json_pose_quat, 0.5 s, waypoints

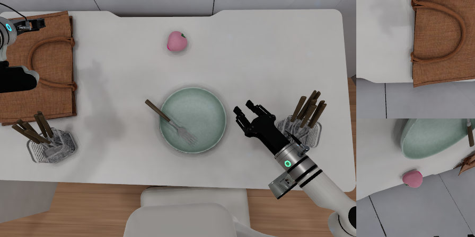R 307 -132 207, 78 57 -25, -45 79 41, 38. L 506 389 303, 58 20 -79, -11 98 17, 61. Camera 158 -9 889, 18 6 -98, -1 -100 -6
{"right": {"position": [0.307, -0.132, 0.207], "rotation": [0.528, -0.074, 0.786, 0.313], "gripper": 0.038}, "left": {"position": [0.506, 0.389, 0.303], "rotation": [0.311, -0.028, 0.945, 0.098], "gripper": 0.061}}

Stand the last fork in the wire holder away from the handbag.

{"right": {"position": [0.315, 0.020, 0.147], "rotation": [0.290, -0.217, 0.857, 0.366], "gripper": 0.039}, "left": {"rotation": [0.310, -0.028, 0.945, 0.098], "gripper": 0.062}}
